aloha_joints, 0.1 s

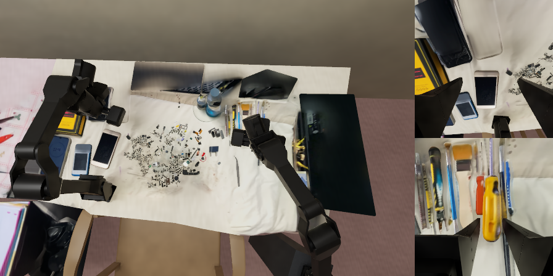R joints 45 135 110 -46 13 30, 400 -50 24, 38 7 -92, 22 -98 1, 34. L joints 18 90 70 -72 0 13, 247 480 111, -3 -1 -100, 9 -100 1, 85. Camera 160 52 912, 19 7 -98, 37 -93 0
[0.317, 1.564, 1.216, -1.258, 0.001, 0.223, 0.99, 0.787, 2.348, 1.916, -0.800, 0.220, 0.530, 0.39]

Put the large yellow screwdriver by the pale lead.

[0.317, 1.564, 1.216, -1.258, 0.001, 0.223, 1.00, 0.787, 2.348, 1.916, -0.800, 0.220, 0.530, 0.04]
